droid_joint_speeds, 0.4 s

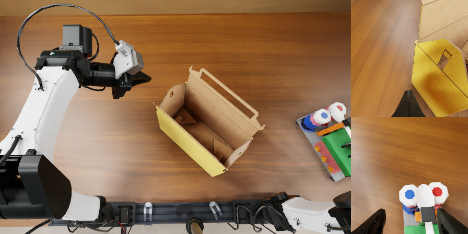R joints -69 91 80 -79 -50 -85, 223 -461 232, 72 29 -63, 31 -95 -8, 51. L joints 0 98 80 -54 58 67, 354 101 225, 15 -85 -50, -98 -19 2, 0. Camera 61 29 791, 31 -1 -95, -2 -100 0

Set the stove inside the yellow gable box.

[-0.08, 0.18, -0.04, 0.00, -0.04, -0.27, 0.48, 0.00, 0.00, 0.00, 0.00, 0.00, 0.00, 1.00]
